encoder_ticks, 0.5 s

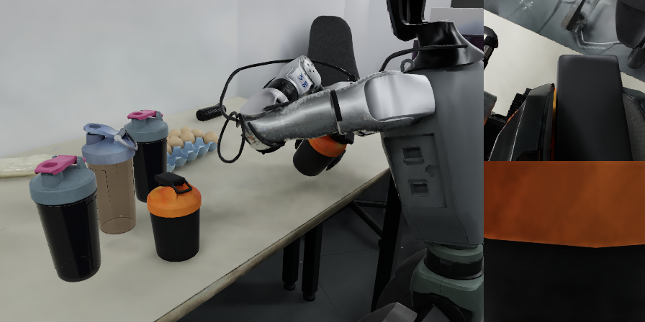R joints -41 -42 35 21 23 -40 75, 239 -37 74, -16 92 -35, 80 33 49, 79. L joints -79 45 -53 -18 -17 4 -75, 171 -44 139, -34 -56 -76, -41 81 -42, 29. Camera -230 706 411, 63 -68 -37, -73 -68 0
1585,1574,2451,2284,2307,1598,2900,79,1144,2564,1441,1842,1853,2095,1196,29

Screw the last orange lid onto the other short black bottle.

1562,1569,2464,2282,2302,1619,2924,37,1134,2554,1430,1866,1867,2047,1172,0
